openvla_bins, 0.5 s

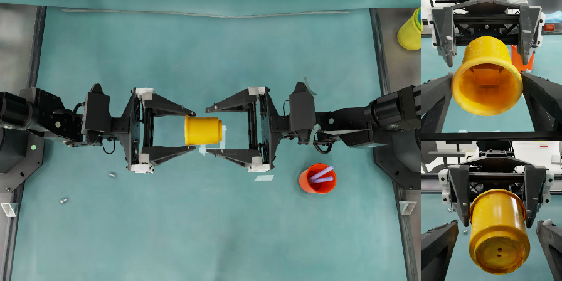R 7 -18 531, -100 1 -2, -2 -98 21, 66. L -44 -18 535, 100 1 2, 0 98 -22, 57. Camera 668, 1 -21 -98

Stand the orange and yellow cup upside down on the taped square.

128 129 128 126 130 127 137 128 128 128 128 128 128 168
